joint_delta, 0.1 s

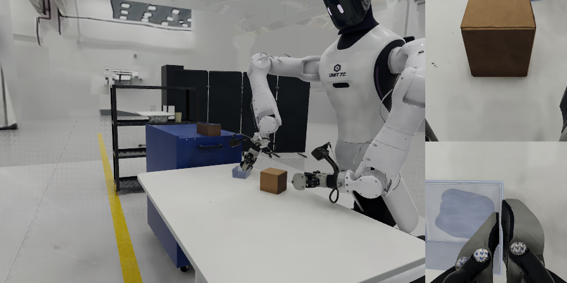R joints 19 -65 -63 -101 123 16 -47, 390 -276 31, 34 -29 -89, -78 -62 -10, 2. L joints 8 -65 61 -71 12 -1 66, 380 58 76, 36 -93 -11, -93 -36 0, 114. Camera 1152 790 377, -48 -86 -16, -88 48 1

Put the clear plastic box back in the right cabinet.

R545527510456506527483498 L500500500500500500500501
